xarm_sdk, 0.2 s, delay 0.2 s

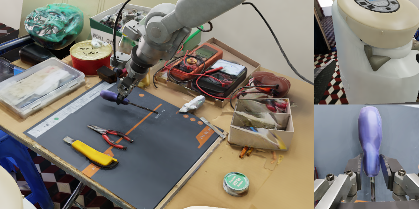R 678 -392 47, 42 3 -91, 7 -100 0, 27. L 419 221 179, 95 -12 -29, -13 -99 -2, 100. Camera 153 288 712, 40 -67 -63, -86 -52 0
right.set_servo_cartesian([678.0, -392.3, 46.9, -179.7, -24.8, 3.9])
right.set_gripper_position(227)
left.set_servo_cartesian([419.4, 221.1, 178.9, -176.5, -73.2, -10.7])
left.set_gripper_position(850)

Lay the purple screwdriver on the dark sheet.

right.set_servo_cartesian([676.8, -393.3, 50.8, -179.8, -24.7, 3.9])
right.set_gripper_position(0)
